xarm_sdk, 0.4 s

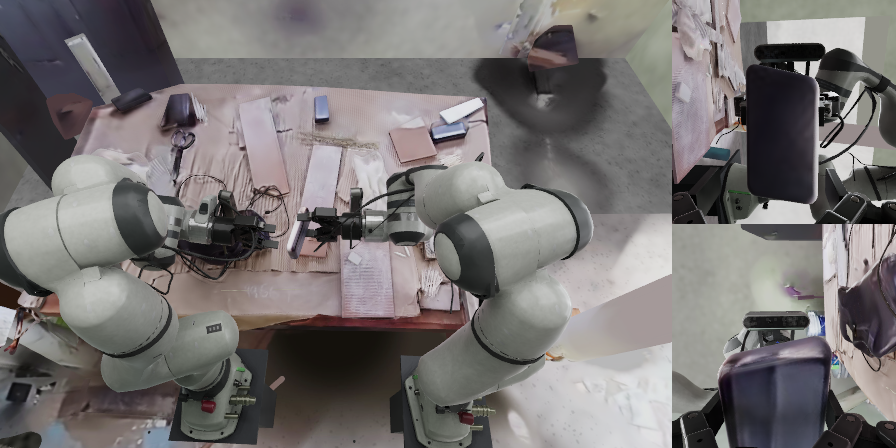R 358 92 244, 0 100 -3, 0 -3 -100, 80. L 320 150 241, -6 -100 -6, -2 -6 100, 88. Camera -145 -18 1109, 51 1 -86, 4 -100 1
right.set_servo_cartesian([358.2, 92.3, 243.8, -91.7, 0.2, 0.2])
right.set_gripper_position(767)
left.set_servo_cartesian([319.6, 149.9, 241.0, 93.4, -0.9, -3.4])
left.set_gripper_position(848)

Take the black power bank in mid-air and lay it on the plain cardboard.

right.set_servo_cartesian([357.4, 103.8, 242.9, -90.2, 0.3, 0.2])
right.set_gripper_position(375)
left.set_servo_cartesian([317.7, 157.2, 243.1, 90.1, -0.6, -3.0])
left.set_gripper_position(850)
